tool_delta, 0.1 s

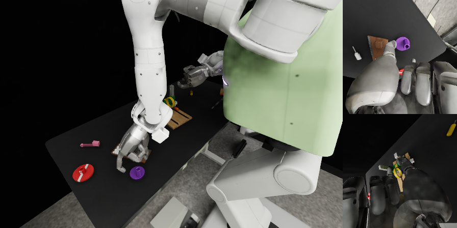R 54 352 820, -70 32 64, 65 -8 75, 28, tips -46 -77 197, -44 -113 197, -24 -79 96, -4 -83 91, 16 -88 80. L -127 482 370, 16 97 -20, -77 0 -63, 75, tips -54 53 200, -54 141 200, -25 76 99, -5 79 94, 14 82 85. Camera 564, 0 57 82, 100 0 0

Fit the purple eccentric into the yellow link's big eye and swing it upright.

R500500500500500500502t500500500i500500500 L500500500500500500499t500500500i500500500r500500500
